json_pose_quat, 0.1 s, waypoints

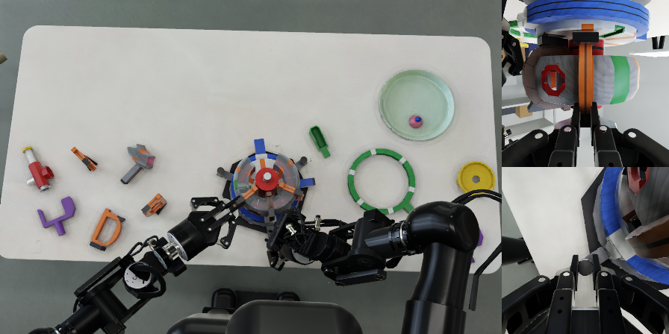R 255 -14 47, 18 42 -89, 92 -40 -1, 18. L 315 68 162, 64 -73 -26, 75 66 -1, 12. Camera 140 29 1358, 21 1 -98, 5 -100 0
{"right": {"position": [0.255, -0.014, 0.047], "rotation": [0.130, -0.814, -0.531, -0.194], "gripper": 0.018}, "left": {"position": [0.315, 0.068, 0.162], "rotation": [0.555, 0.325, 0.723, -0.253], "gripper": 0.012}}

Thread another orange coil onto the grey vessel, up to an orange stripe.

{"right": {"position": [0.253, -0.012, 0.047], "rotation": [0.135, -0.812, -0.534, -0.194], "gripper": 0.017}, "left": {"rotation": [0.554, 0.321, 0.723, -0.257], "gripper": 0.000}}
